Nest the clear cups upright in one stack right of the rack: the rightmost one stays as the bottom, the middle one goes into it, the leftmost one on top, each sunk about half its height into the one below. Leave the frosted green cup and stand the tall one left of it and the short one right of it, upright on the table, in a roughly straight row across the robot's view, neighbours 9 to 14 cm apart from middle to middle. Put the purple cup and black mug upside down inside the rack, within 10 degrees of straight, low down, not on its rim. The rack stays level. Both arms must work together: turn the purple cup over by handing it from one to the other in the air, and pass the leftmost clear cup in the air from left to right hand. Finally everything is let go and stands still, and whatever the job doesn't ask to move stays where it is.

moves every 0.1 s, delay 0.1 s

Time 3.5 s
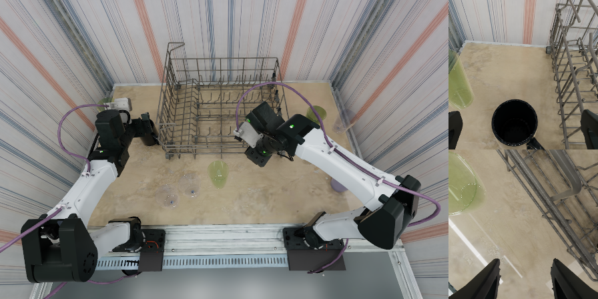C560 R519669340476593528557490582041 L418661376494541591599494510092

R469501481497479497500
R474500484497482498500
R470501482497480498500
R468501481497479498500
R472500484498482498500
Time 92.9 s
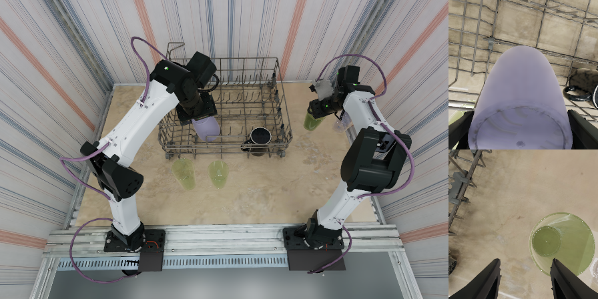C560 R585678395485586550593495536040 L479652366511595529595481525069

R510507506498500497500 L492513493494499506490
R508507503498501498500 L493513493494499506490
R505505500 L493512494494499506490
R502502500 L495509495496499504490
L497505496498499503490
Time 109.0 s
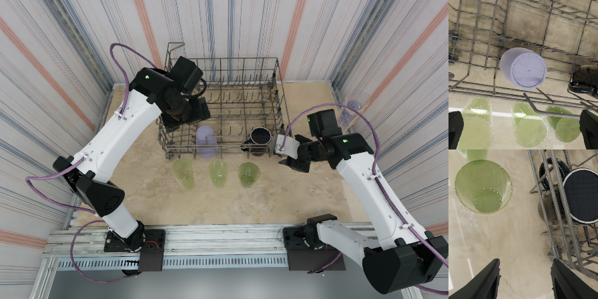C560 R545669339458584535527475593041 L472649359513593534594478526090

R537481540513528500500
R527483533512521500500
R527481533512521500500
R530479535513523500500
R527481532512520500500
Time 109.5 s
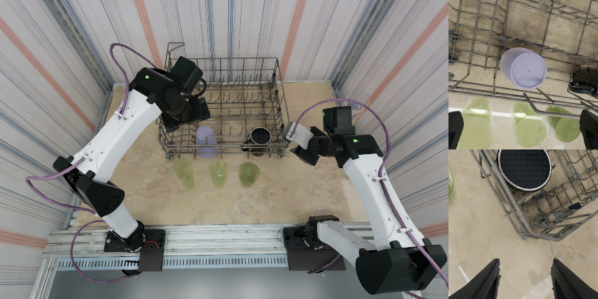C560 R557665349472581552552467579041 L472649359513593534594478526090

R530481535513522500500
R533482537513523500500
R530484534512521500500
R533484537512522500500
R536485540512523500500
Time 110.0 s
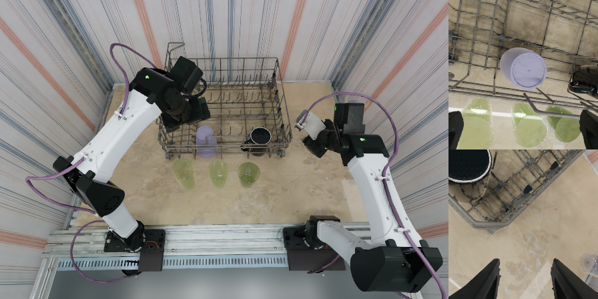C560 R566662355483576563567462564041 L472649359513593534594478526090

R533486537511521500500
R535486539512522501500
R537484540513523501500
R534485538513521501500
R536485539514522500500
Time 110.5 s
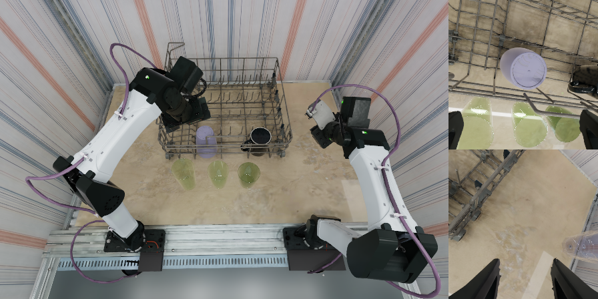C560 R577661364497573569579460546041 L472649359513593534594478526090

R539484541515524501500
R536485538514522501500
R539485539515523501500
R539484539517523501500
R537484537516522500500
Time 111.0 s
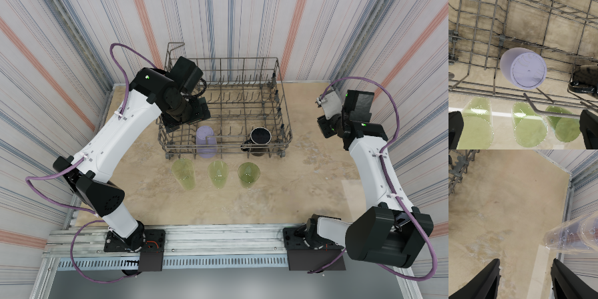C560 R588661373511568573588459525041 L472649359513593534594478526090

R535484535516520500500
R532483532516519500500
R531483529516517500500
R528484526515516500500
R525485524513514500500
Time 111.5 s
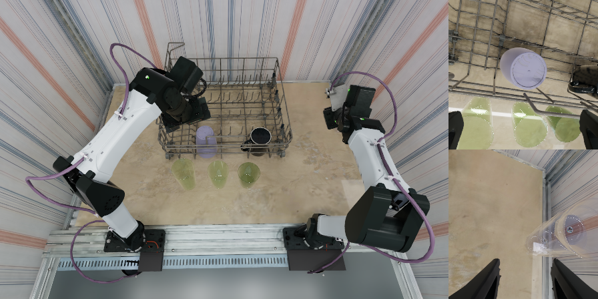C560 R597661381523562575591459506041 L472649359513593534594478526090

R519485520512511499500
R518486519511510499500
R517487517511510499500
R518489518511510499500
R519489518511511499500
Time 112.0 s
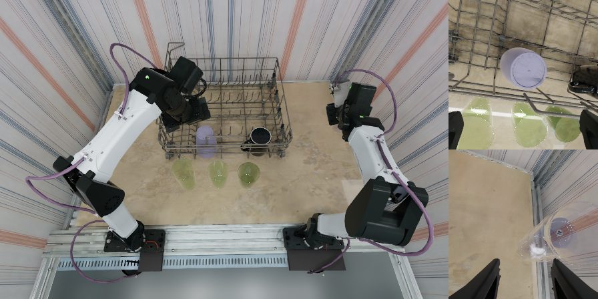C560 R601660384528559576591460497041 L472649359513593534594478526090

R519489518511511499500
R517489515510509499500
R514488514509508499500
R512487512509507499500
R511487512508506499500
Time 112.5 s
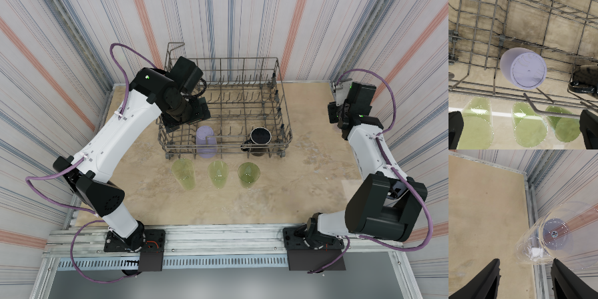C560 R603660386531557576591460493041 L472649359513593534594478526090

R511489512508506499500
R510489511508506499500
R509491510507505499500
R506491507506504499500
R504492505505502499500
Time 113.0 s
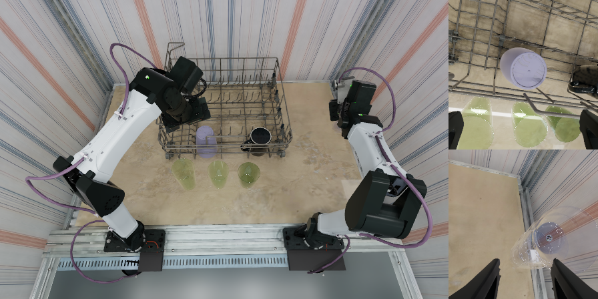C560 R605659388534555576591460487041 L472649359513593534594478526090

R502494504503501499500
R500497502
hold
hold
hold
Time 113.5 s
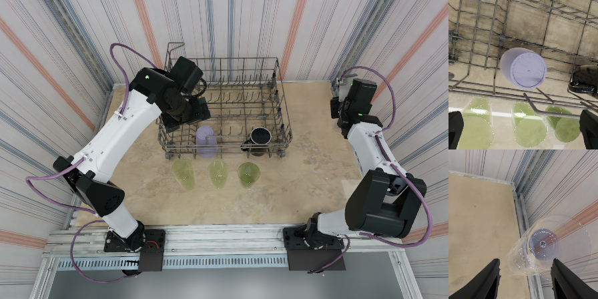C560 R606657389536551578590460484041 L472649359513593534594478526090

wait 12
R502504501
R506506503501498501500
R511510507501498502500
R517511511503497502500
R515512516503497502500
R511509520504496501500
R507507522504496500500
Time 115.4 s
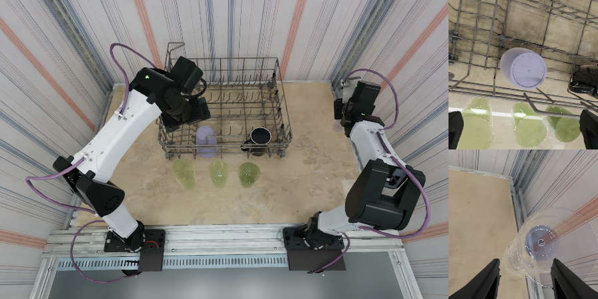C560 R611662391536554576591462484041 L472649359513593534594478526090

R507504523505496499500
R508503520506497499500
R508505517505498499500
R508505515505498499500
R508505514504498499500
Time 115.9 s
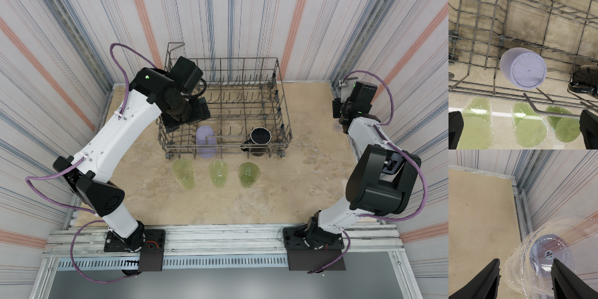C560 R613669398534554577592463485041 L472649359513593534594478526090

R507503512504498499500
R506500510504498498500
R504498507504498499500
R503497505504498499500
R503497504503498499500
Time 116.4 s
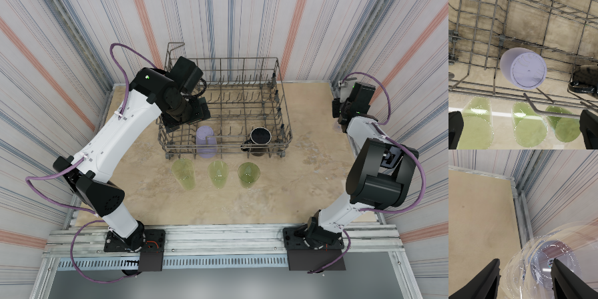C560 R615671400534552578592463485041 L472649359513593534594478526090

R502498504503498499500
R502499503
R502499503
R501500502
hold
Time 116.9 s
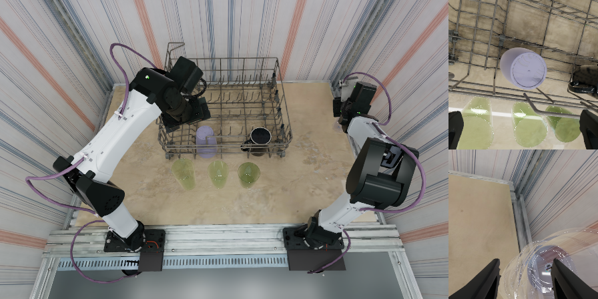C560 R616670401534550580591463485041 L472649359513593534594478526090

R499502500500499500477
R499504499499500500477
R500504498499500501488
R500504498
R500504498
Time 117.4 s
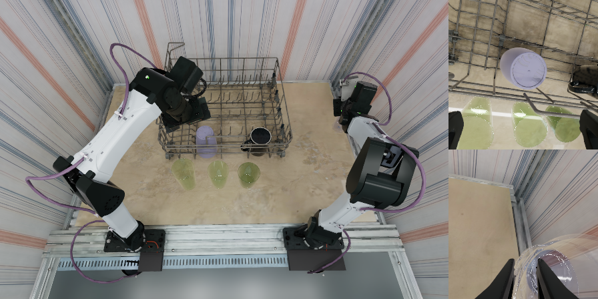C560 R616669402533549581591462485018 L472649359513593534594478526090

R500504498
R500504498499501500494
R499504498499500500494
R500504498
R500503498
R499503498
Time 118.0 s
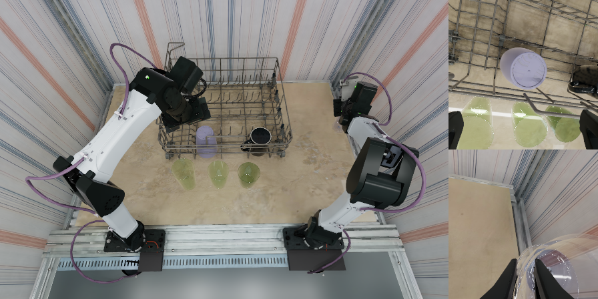C560 R616669402533549581591462485014 L472649359513593534594478526090

R500503498
R500503498498501501494
R500503498498501501494
R500503498498500501495
R500503498498500501504
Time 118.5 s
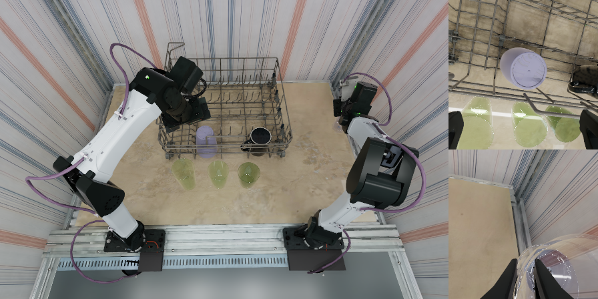C560 R616669402533549581591462485014 L472649359513593534594478526090

R500503498
R500503498498501501490
R500503498
R499503498
R500503498
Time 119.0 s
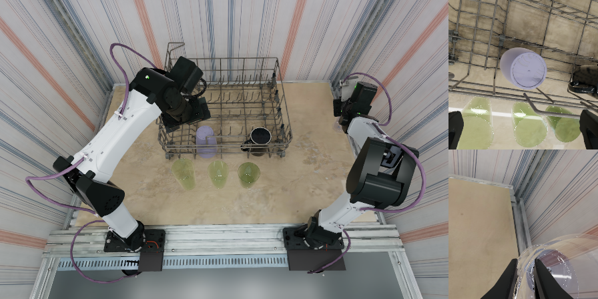C560 R616669402533549581591462485014 L472649359513593534594478526090

R500503498
R499501498
R498500498
R497496497
R496493495
R494487494
R493481493
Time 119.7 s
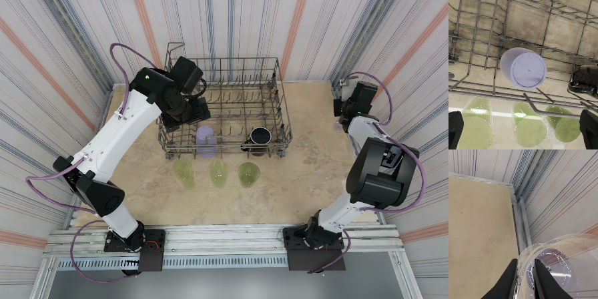C560 R616669401533550580592462486013 L472649359513593534594478526090

R491476492
R491471492
R495469496500500503490
R498467501498500505490
R501466507497500508490
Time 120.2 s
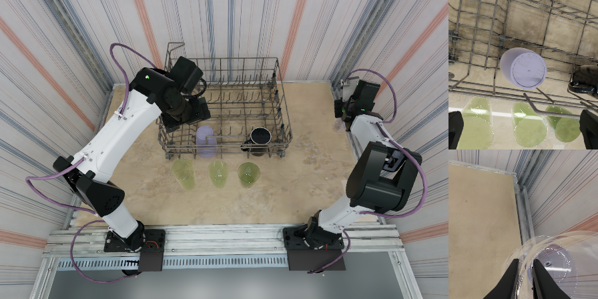C560 R614668397532560574593465488012 L472649359513593534594478526090

R502468513496500509490
R505476516494500511490
R506484514492500513490
R505487512491500513490
R503486511493499512490
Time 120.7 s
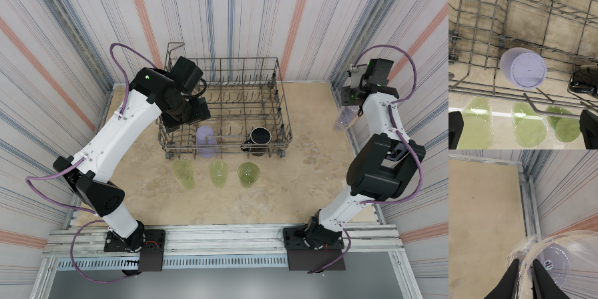C560 R617662400525572565596475491011 L472649359513593534594478526090

R500485509496499510490
R500486509496499509490
R501486510496499509490
R502485512498499508490
R502487509499499507490
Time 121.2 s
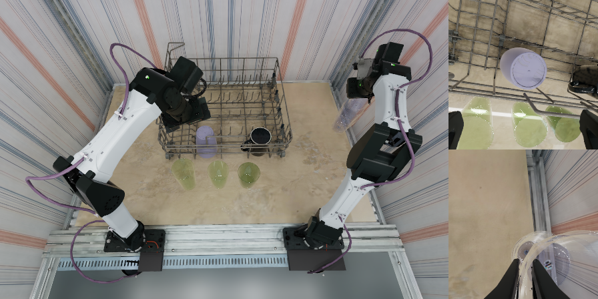C560 R618661402516583554599486492011 L472649359513593534594478526090

R500489507500499506490
R500489508502499504490
R499489509504499502490
R499489510506499501490
R501487512507499500490
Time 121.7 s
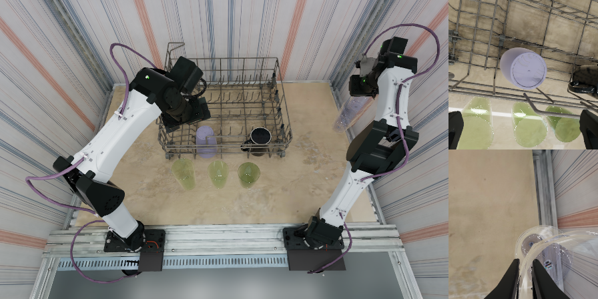C560 R618661401510588547599492493011 L472649359513593534594478526090

R502486514508499499490
R502486513508499499490
R502490511506499499490
R503493509505500498490
R503494507504500498490
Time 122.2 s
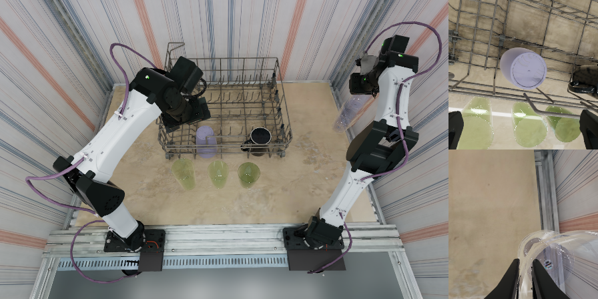C560 R618659403509586551600493493011 L472649359513593534594478526090

R502497504
R501499502
hold
hold
hold
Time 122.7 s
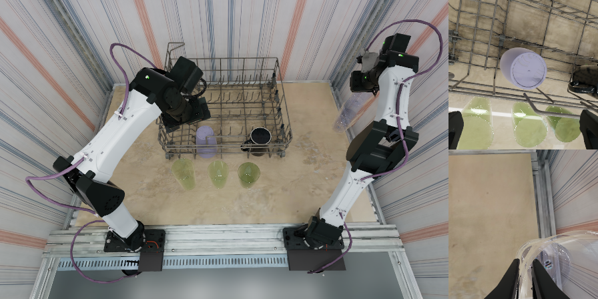C560 R619657405510584554599492493011 L472649359513593534594478526090

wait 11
R499502498
R499502497498500500490
R498502496497500499490
R497500496496500498490
R497503495496500499490
R498505495496500499490
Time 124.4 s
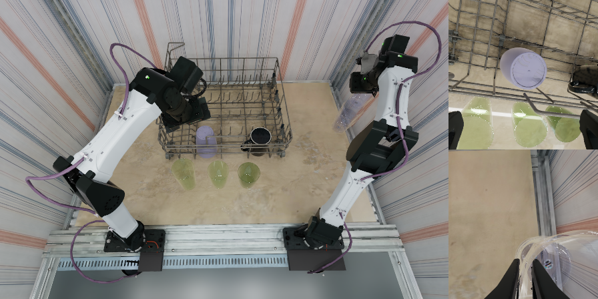C560 R619659404511585551599492493011 L472649359513593534594478526090

R498506496497499499490
R498509497
R497511497
R498507499
R499503501
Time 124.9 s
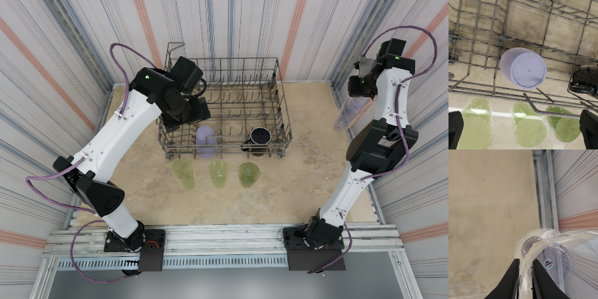C560 R619664403510588547599493493011 L472649359513593534594478526090

R499500502502499498490
R499501502503499498490
R499501502503499498490
R499501502503499498490
R499497502504499497490
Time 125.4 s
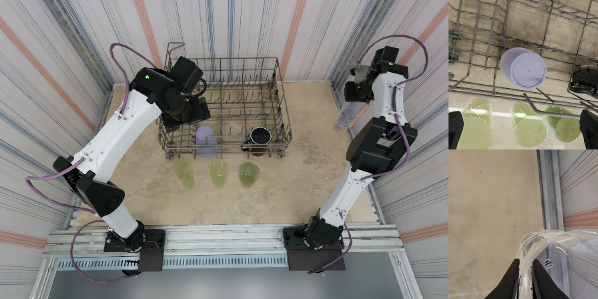C560 R619671403509588546600493493011 L472649359513593534594478526090

R499497502504499497490
R499497502504499497490
R500499501503499498490
R500500502503499498490
hold
